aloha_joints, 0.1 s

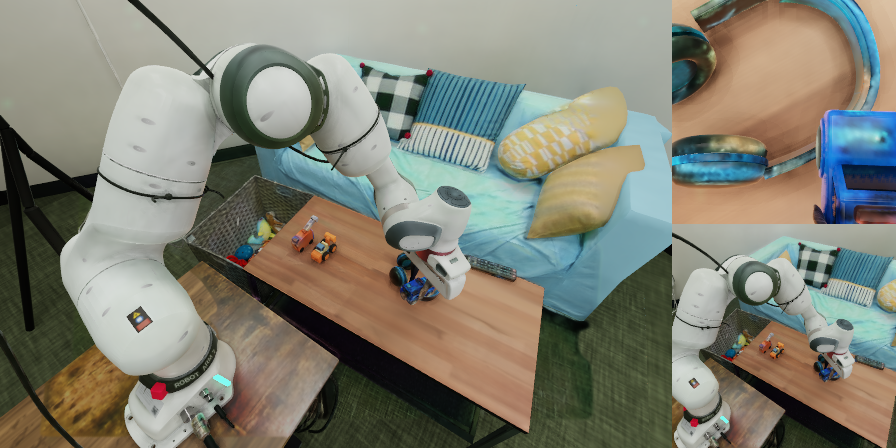R joints -6 36 -24 -119 28 150 21, 476 -301 99, -1 -1 -100, -45 -89 1, 45. Camera 3 -359 820, 56 40 -73, 58 -82 0
[-0.108, 0.621, -0.422, -2.075, 0.485, 2.615, 0.368, 0.50]

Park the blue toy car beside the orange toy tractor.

[-0.052, 0.513, -0.389, -2.223, 0.438, 2.684, 0.354, 0.00]
